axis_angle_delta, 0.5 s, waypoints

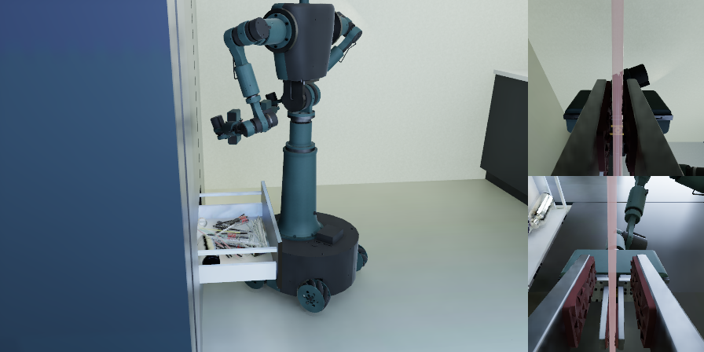R 317 -36 419, -27 96 -1, -1 1 100, 19. L 383 15 417, 37 -93 0, 0 1 100, 5. Base. Camera -982 1769 943, 54 -77 -34, -82 -57 0

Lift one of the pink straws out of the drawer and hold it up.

right position: -0.9 3.4 0.2; rotation: 0.65 -0.46 -0.60 0.3; gripper: 1.8
left position: 0.0 0.0 0.0; rotation: 0.80 0.53 -0.28 0.1; gripper: 0.5
base: 0.0 0.0 0.0
